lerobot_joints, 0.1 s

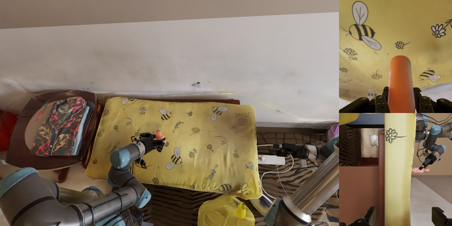R joints 50 -38 107 -70 -38 -90, 461 -341 454, 5 100 0, 0 0 100, 88. L joints 51 -93 152 -194 -85 -5, 437 251 629, 60 -37 -71, 53 85 1, 42. Camera 19 20 1687, 46 16 -87, 9 -99 -13
{"right_j1.pos": 49.5, "right_j2.pos": -37.8, "right_j3.pos": 107.2, "right_j4.pos": -69.7, "right_j5.pos": -37.6, "right_j6.pos": -89.6, "right_grip.pos": 100, "left_j1.pos": 51.2, "left_j2.pos": -93.3, "left_j3.pos": 152.4, "left_j4.pos": -193.7, "left_j5.pos": -85.1, "left_j6.pos": -4.7, "left_grip.pos": 48}

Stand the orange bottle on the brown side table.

{"right_j1.pos": 49.5, "right_j2.pos": -37.8, "right_j3.pos": 107.2, "right_j4.pos": -69.7, "right_j5.pos": -37.6, "right_j6.pos": -89.6, "right_grip.pos": 100, "left_j1.pos": 48.6, "left_j2.pos": -100.3, "left_j3.pos": 153.9, "left_j4.pos": -187.9, "left_j5.pos": -83.2, "left_j6.pos": -6.7, "left_grip.pos": 3}
